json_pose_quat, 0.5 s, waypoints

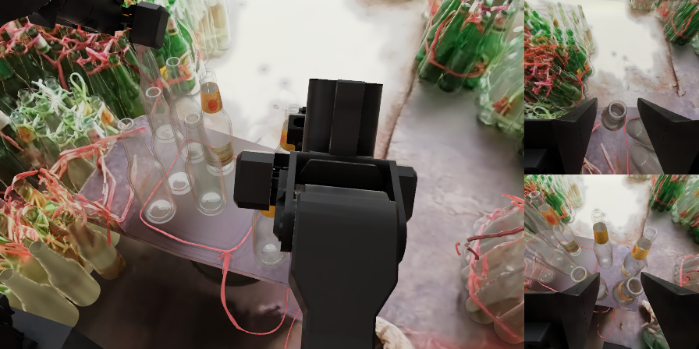R 282 -181 284, 68 12 -72, 17 -99 0, 48. L 503 184 277, 68 -7 -73, -9 -100 2, 48. Camera -13 -195 696, 55 16 -82, 29 -96 0
{"right": {"position": [0.282, -0.181, 0.284], "rotation": [0.033, -0.925, -0.078, -0.370], "gripper": 0.048}, "left": {"position": [0.503, 0.184, 0.277], "rotation": [0.023, 0.929, -0.037, 0.369], "gripper": 0.048}}

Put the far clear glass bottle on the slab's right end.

{"left": {"position": [0.501, 0.183, 0.281], "rotation": [0.023, 0.930, -0.037, 0.364]}}
